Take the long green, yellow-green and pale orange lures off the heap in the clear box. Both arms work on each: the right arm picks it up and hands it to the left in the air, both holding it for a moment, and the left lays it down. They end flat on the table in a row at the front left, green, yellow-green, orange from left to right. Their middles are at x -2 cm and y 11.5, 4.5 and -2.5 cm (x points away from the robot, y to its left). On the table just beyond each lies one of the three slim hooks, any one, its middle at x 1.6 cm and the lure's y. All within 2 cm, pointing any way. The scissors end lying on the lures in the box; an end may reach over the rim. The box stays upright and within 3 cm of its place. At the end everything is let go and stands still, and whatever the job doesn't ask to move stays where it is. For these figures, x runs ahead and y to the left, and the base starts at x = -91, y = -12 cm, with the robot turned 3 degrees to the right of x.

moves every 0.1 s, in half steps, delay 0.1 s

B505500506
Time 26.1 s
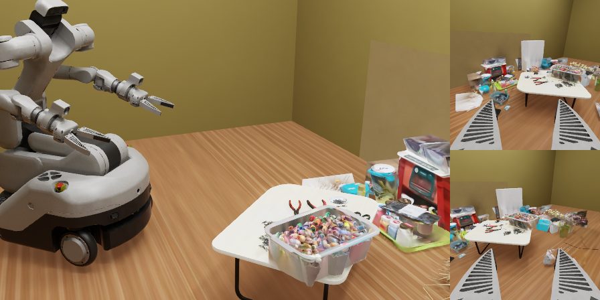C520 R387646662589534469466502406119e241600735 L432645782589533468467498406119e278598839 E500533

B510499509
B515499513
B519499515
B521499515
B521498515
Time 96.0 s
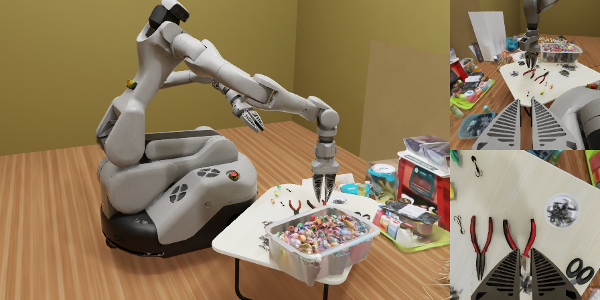C520 R594714689501600498600499501021e522604653 L536668779552553433421500438021e411615859 E446547

R523520479
R511512495
R506504499
hold
hold
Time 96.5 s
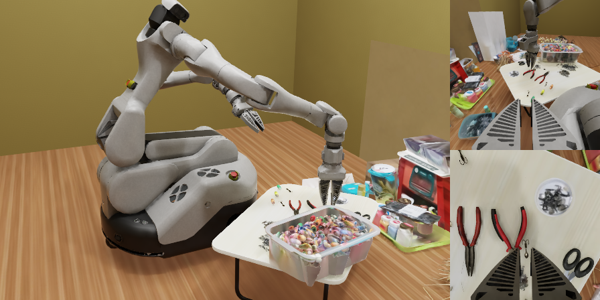C520 R598717684500600500600500497021e523606655 L536668779552553433421500438021e411615859 E446547

hold
R507504497
R511506495499496498500
R514508492499494498500
R517508490499494498500
R514510492500494500500
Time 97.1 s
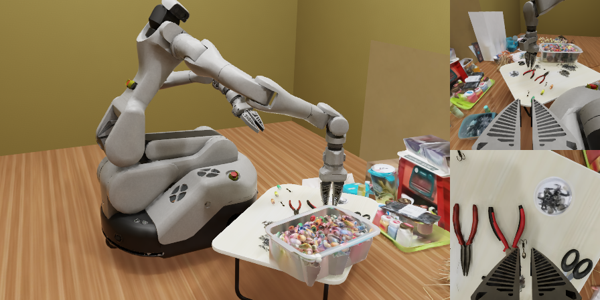C520 R599718684501600500600499500021e523606656 L536668779552553433421500438021e411615859 E446547

R509514496500494500500
R505512498
R504510498
R498504496
R494502496
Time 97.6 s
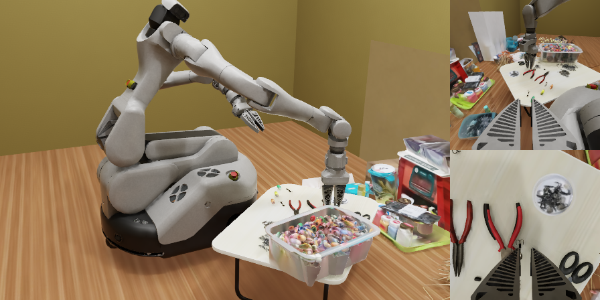C520 R601721683501600501600499503021e524607657 L536668779552553433421500438021e411615859 E446547

R489502494
R487504495e500486489
R489502496e500486491
R505492498
R504498498
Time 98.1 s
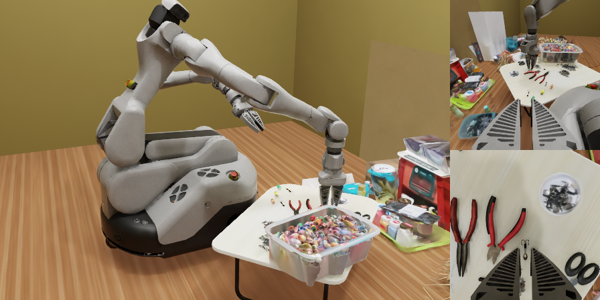C520 R598722683500600500600500504021e524606655 L536668779552553433421500438021e411615859 E446547

R504502498
R504504498
R504506498
R504504498
R502504499
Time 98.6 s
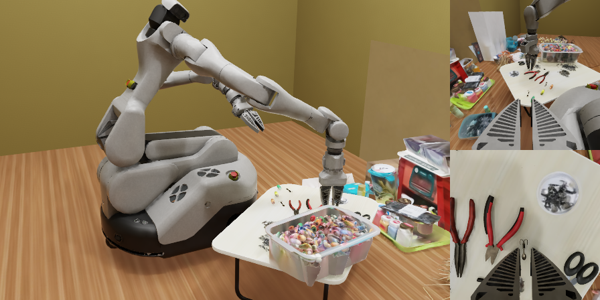C520 R599722683501600500600499503021e524606656 L536668779552553433421500438021e411615859 E446547

hold
hold
hold
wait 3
R502500499500498500480
R502500499500498500480
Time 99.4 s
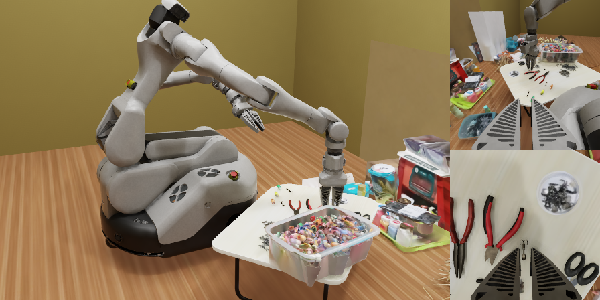C520 R599723683501600500600499503016e524606656 L536668779552553433421500438021e411615859 E446547

R501500497498500501491
R499500498498500501491
R497500499500500500491
hold
hold
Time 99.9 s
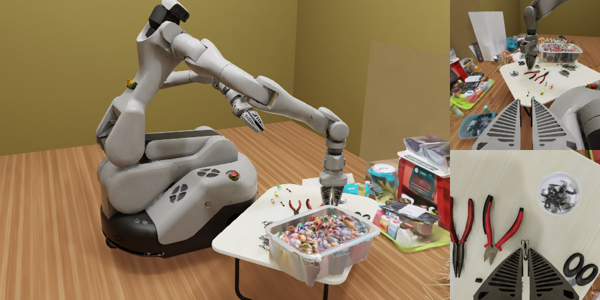C520 R599722683501600500600499504010e524606656 L536668779552553433421500438021e411615859 E446547

hold
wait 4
R503484501
R503470501
R495448509499500498491
R487432519500498496491
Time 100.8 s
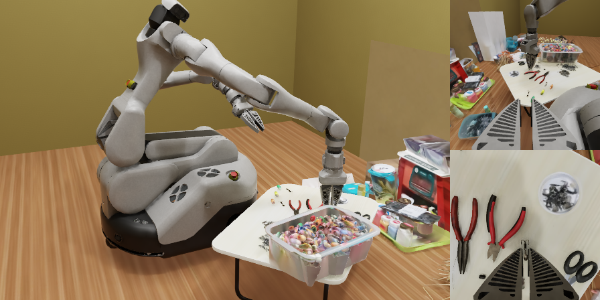C520 R598719683500600499600500504010e523605654 L536668779552553433421500438021e411615859 E446547

R457448546502492495491
R430470564501488493491
R405492577500486491491
R399498582500486491491
R396502586501486493491
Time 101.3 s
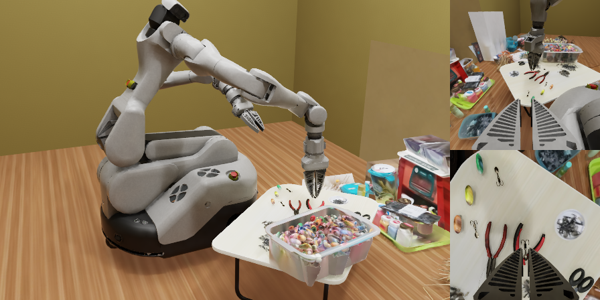C520 R583711698507600501599493513010e518599646 L536668779552553433421500438021e411615859 E446547

R399504589501486493491
R413522574501488493491e484544507
R427538561501488493491e480556513
R439556531500492500491
R470552516
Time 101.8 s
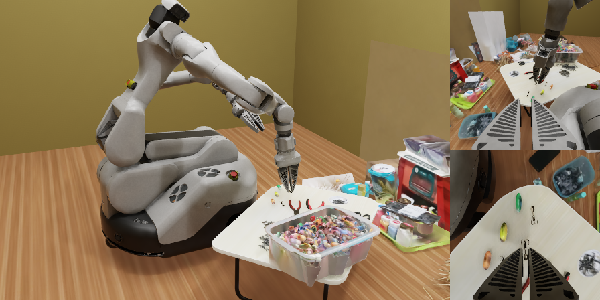C520 R562716717514599503596485523010e514605646 L536668779552553433421500438021e411615859 E446547

R494534505
R497520503
R501510502
R501504502
hold
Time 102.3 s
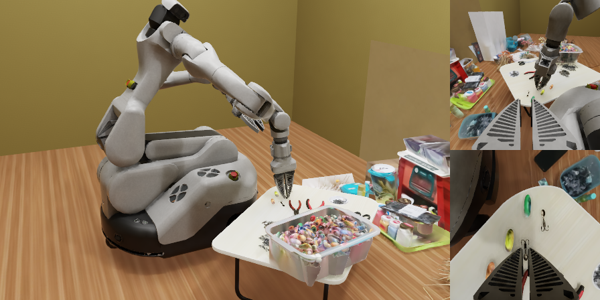C520 R560722718513599503596486524010e513609648 L536668779552553433421500438021e411615859 E446547

hold
hold
R502500499499498498514
R502500499499498498512
R501500502500500500510
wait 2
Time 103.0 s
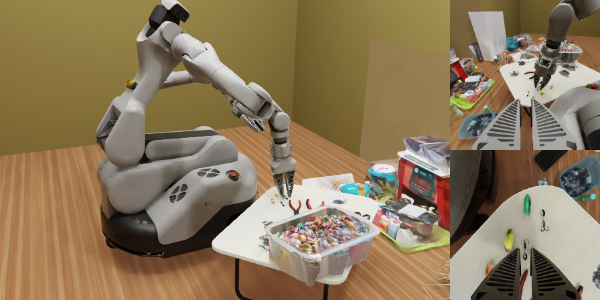C520 R560722718514599503596485524020e513609648 L536668779552553433421500438021e411615859 E446547

hold
R502478499
R505454498
R543442474504510498500
R576444453507518497500
R597468433510528498500
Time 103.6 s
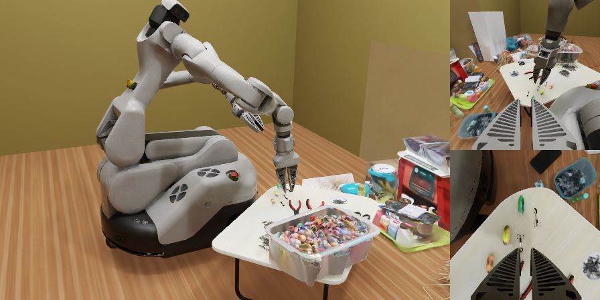C520 R565714715514599505597486520020e514605646 L536668779552553433421500438021e411615859 E446547

R602490424513538499500
R609498421514540498540e490496491
R606502422514540498540e491512500
R577522418513540505524
R589512425514540502507
